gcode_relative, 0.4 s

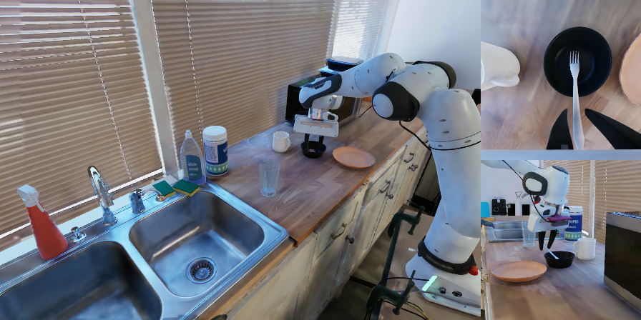R 536 -289 260, -7 26 -96, -97 -25 0, 36. Camera 200 789 878, 49 -70 -52, -82 -57 -1

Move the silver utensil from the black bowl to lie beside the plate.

G91 G1 X-1.0 Y0.3 Z1.6 A0.1 B0.0 C-0.2 S28.1
